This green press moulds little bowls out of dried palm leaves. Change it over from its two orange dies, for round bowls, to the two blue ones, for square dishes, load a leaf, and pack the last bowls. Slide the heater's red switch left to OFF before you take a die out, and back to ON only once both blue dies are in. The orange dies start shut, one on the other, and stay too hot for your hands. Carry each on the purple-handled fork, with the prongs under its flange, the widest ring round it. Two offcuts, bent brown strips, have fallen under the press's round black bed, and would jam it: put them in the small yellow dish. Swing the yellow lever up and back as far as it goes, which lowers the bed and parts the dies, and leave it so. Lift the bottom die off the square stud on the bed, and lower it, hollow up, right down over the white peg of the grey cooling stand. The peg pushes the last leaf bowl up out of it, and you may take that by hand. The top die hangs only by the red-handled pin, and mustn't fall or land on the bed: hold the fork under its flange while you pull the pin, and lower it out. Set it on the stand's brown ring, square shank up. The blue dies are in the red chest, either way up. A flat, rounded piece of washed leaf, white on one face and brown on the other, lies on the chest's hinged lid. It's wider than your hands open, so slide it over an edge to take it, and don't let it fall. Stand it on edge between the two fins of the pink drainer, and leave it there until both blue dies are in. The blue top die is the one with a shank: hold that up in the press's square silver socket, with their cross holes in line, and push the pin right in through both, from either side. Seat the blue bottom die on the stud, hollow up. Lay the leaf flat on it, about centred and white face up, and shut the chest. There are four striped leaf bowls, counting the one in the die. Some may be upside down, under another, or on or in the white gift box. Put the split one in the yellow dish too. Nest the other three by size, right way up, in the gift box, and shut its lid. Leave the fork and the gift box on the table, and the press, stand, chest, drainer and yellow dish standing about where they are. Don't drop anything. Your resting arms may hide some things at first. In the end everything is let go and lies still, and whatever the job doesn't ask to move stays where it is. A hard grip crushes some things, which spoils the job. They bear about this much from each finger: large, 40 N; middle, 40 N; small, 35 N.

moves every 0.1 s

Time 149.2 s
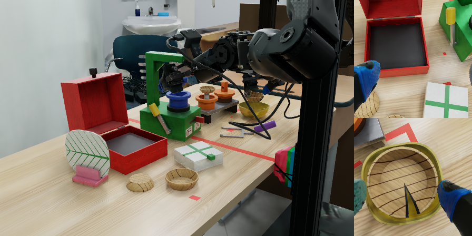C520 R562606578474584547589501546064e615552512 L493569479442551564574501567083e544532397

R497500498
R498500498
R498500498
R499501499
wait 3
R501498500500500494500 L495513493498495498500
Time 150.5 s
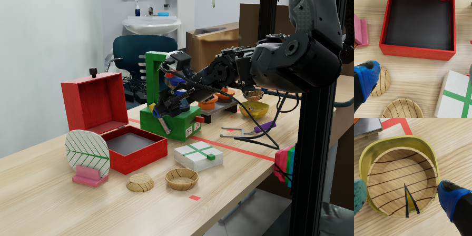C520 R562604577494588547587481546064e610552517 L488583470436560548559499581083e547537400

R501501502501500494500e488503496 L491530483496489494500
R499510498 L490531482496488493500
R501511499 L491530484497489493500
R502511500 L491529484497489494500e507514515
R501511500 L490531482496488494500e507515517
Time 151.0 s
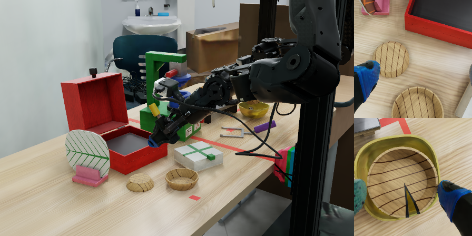C520 R562607576497588548586478546064e606553515 L484597462435569531542498591083e549542406

R502510501 L490529483496488494500
R501509500e494502494 L489528483496488494500
R501509501e494502494 L489530482496488494500
R501509500 L491529483497489494500
R503505502 L495517490498493497500
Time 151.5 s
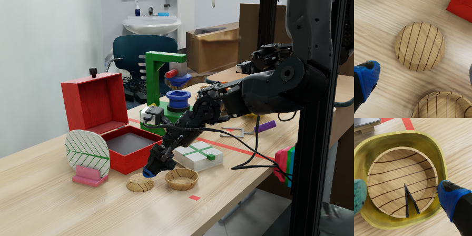C520 R562612576497588547586479546064e604554514 L480611453438577515524501597083e548547412

R502502501 L498505497
R501501501500501501514
R500501501500501501509
R501501500
hold
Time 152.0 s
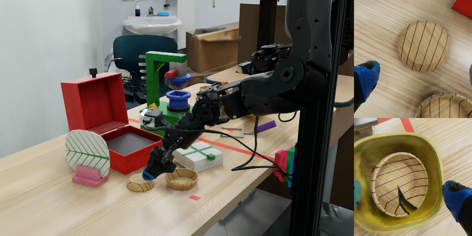C520 R562612577497588547587479545073e604554513 L480611453438577514523501597083e548548413

hold
hold
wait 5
R500489498
R501480497500500499500
R501477499 Le505503504
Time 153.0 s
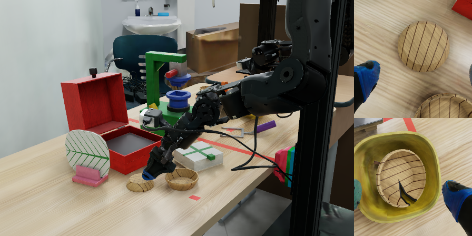C520 R562608575496589546587480545073e605554513 L480611453437577514523501597083e548548413

R502486502 Le506503504
R502490501
R503490500
R502488501
R503490501
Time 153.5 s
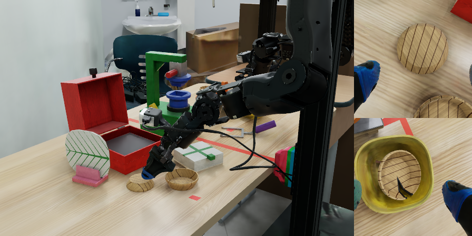C520 R562603575496589546587480545073e606554513 L479611453437577514522501597083e549549414

R503491501e500501496
R503492501e500501496
R501492499
R501494499
R501496500
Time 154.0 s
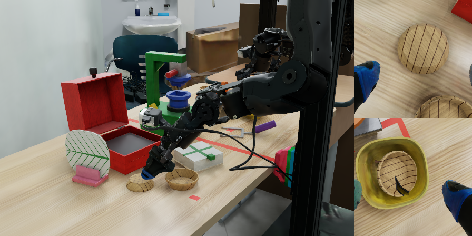C520 R562599575497588547587480545073e606554513 L479611453437577514522501597083e549549414

R502499500 Le504502503
R502499500 Le504502503
R502500500
hold
hold
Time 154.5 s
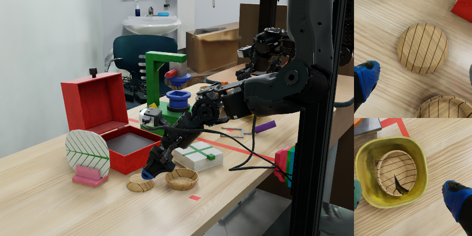C520 R562599575497588547587479545073e606554513 L479611453437577514522501597083e550549416

hold
L495506501
L491513503
L488516504
L488517505
L491515503
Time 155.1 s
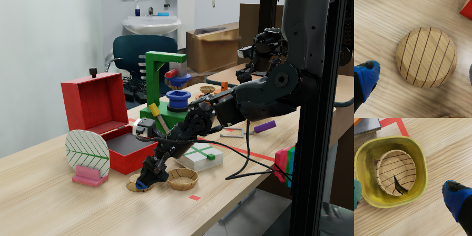C520 R563599575497588547587479545073e606554513 L476618454438577513522501598083e547551420

L492512503
L494509503
L495506503
L497503502
L499502502
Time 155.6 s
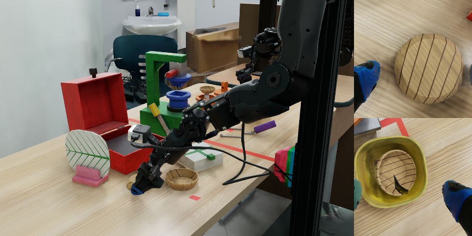C520 R563599575497588547587479545073e606554513 L473621454437577513522501598083e544552423

L500502502500501500494
L501501502500501500494
L501501501500501499487
L500501501500500500487
L501501501500500500487
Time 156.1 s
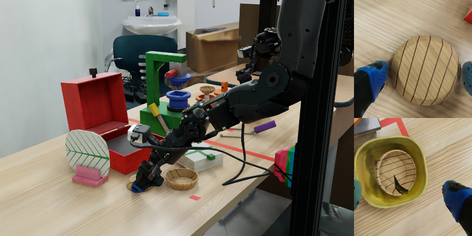C520 R563599575497588547587479545073e607554513 L473621455437576514523501597067e544552424

L501501500500500499487
L501501500500500499487
L501501500500500499487
L500501500500500500494
L500500500500500500494
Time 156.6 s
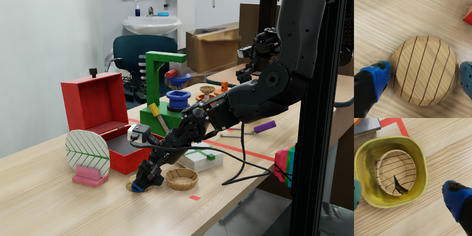C520 R563599575497588547587479545073e607554513 L473621455437576514523501597064e544552423

R494495488494499504513 L503486499501500500494
R489491476487499508513 L504470500502501500504
R490492482490499507507 L500472501502501502500
R489492481489499508500 L504474510510502506500
R487491473485499509500 L515476518517503506500
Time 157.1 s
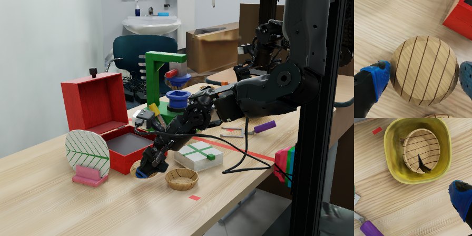C520 R558596564487595529587497549085e607554512 L477612457437574522525493596064e548550418

R489491482491499507500 L513484510511502504500
R489490482491499507500 L512484512512503505500
R486489474485499509500e502499504 L514479517517504507500
R483487469483499511500e507498509 L520479518519504506500
R486486472485499510500 L520479518519504506500
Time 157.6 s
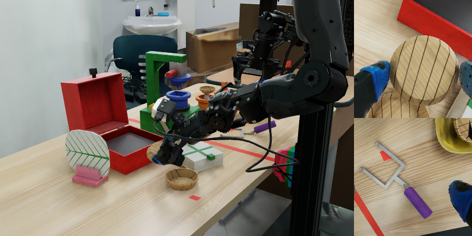C520 R551592550471596504585523547085e607554513 L486605465434560545534470589064e558548413

R486486471485498510500 L519477518519504507500
R488488471485498509500 L520478517519503506500
R487489470484498509500 L520479516519503506500
R487488470483498509500 L520479517519504506500
R487488470484498509500 L521479517519504506500
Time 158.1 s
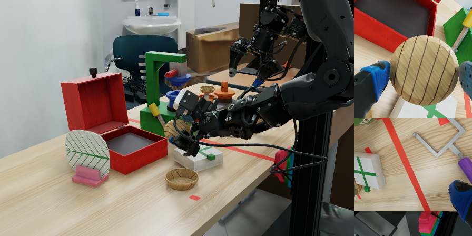C520 R543585534455586476577550539085e611552516 L496594475434534567545447572064e566547412

R487488470484498509500 L522480517519504506500
R486488467483499510500 L522482517518504505500
R486488468482500510500 L521481517518504505500
R485487468482499510500e502501493 L521480517519504506500
R485487470483499510500e503500496 L521481516519504506500
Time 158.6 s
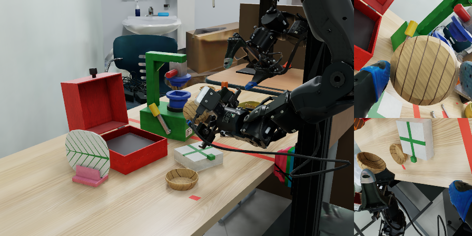C520 R536578518443567453566572523085e610553512 L506586484437507578555433550064e569547414

R488490471484499509500 L520482517519504505500
R487490471483499509500 L519481517519504505500
R491493481489500506500 L511488510511502503500e487503500
R492495486491501505500e503500499 L509490508509501503500e484503498
R491493484490500506500e503500499 L511487509511503505500
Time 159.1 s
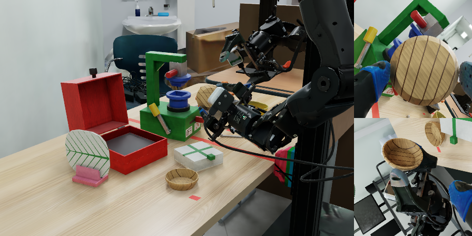C520 R529572504435544438554584503085e610554507 L515579491443480580563427527064e566549417

R493496482491498504500 L512487511511503504500
R495498490494500503500 L506492506508501502500
R497498495497500502500 L505492505507501502500e486503501
L505492505507501502500e483503500
L505492505506502502500
